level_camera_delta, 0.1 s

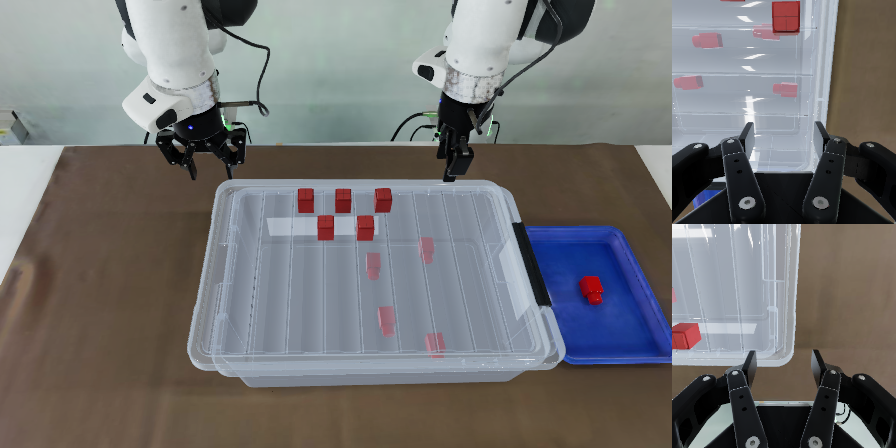R -203 584 538, -2 100 4, -100 -2 -5, 60. L 216 585 566, 3 100 -1, -3 1 100, 57. Camera 886, 2 80 59, 100 -3 0

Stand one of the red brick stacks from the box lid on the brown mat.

R547516510498502498496 L546500512502501503499
